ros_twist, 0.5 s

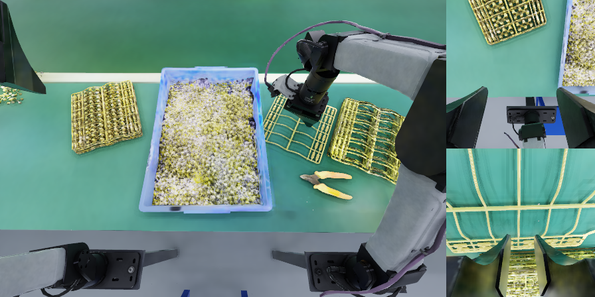R 403 -258 35, 6 -2 -100, 90 -44 6, 29. L 279 340 314, 49 -1 -87, -1 -100 1, 85. Camera 56 0 553, 43 1 -90, 1 -100 -1

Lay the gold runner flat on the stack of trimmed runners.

right_twist: {linear: {x: -0.003, y: -0.004, z: -0.050}, angular: {x: 0.01, y: -0.01, z: -0.03}}
right_gripper: {position: 0.028}
left_twist: {linear: {x: 0.000, y: 0.000, z: 0.000}, angular: {x: 0.00, y: 0.00, z: 0.00}}
left_gripper: {position: 0.086}
